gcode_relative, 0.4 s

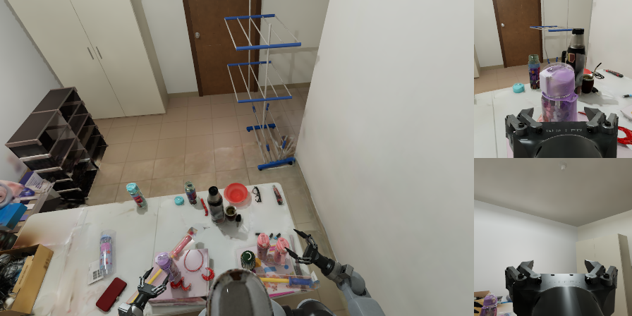R 298 -236 451, 58 74 34, 79 -62 0, 87. L 296 351 247, 87 -36 -34, -38 -92 0, 87. Camera -74 -5 1375, 68 -4 -73, -10 -99 -3

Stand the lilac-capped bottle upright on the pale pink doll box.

T1 G91 G1 X0.0 Y0.0 Z0.0 A0.0 B0.0 C0.0 S87.6
T2 G91 G1 X-50.4 Y20.1 Z30.2 A0.0 B0.0 C0.0 S88.0
